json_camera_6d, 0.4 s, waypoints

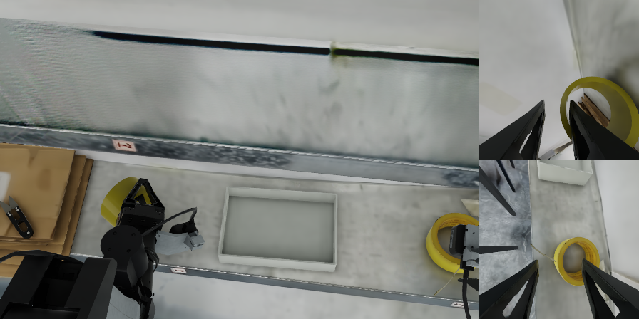R 359 158 850, -42 17 89, 18 -95 27, 63. L -167 57 922, -5 -73 69, -33 66 67, 38. Camera 899, -5 -52 -85
{"right": {"position": [0.359, 0.158, 0.850], "rotation": [-0.888, -0.273, -0.369, 0.180, -0.946, 0.268], "gripper": 0.063}, "left": {"position": [-0.167, 0.057, 0.922], "rotation": [0.942, 0.191, 0.278, -0.332, 0.660, 0.673], "gripper": 0.038}}

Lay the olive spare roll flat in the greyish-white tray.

{"right": {"position": [0.359, 0.158, 0.850], "rotation": [-0.888, -0.274, -0.369, 0.180, -0.946, 0.269], "gripper": 0.064}, "left": {"position": [-0.168, 0.063, 0.932], "rotation": [0.940, 0.202, 0.274, -0.336, 0.678, 0.653], "gripper": 0.038}}
